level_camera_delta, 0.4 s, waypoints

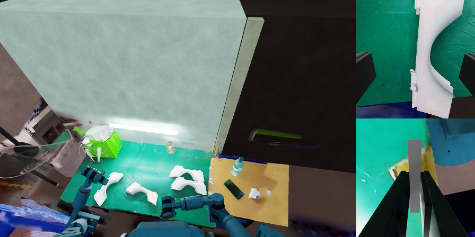R -83 1312 323, -1 100 -1, -40 -1 -92, 9. L -570 1184 516, -9 97 24, 90 18 -39, 72. Camera 1334, -1 72 69, 100 1 0

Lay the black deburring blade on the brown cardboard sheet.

R569407546501500500491
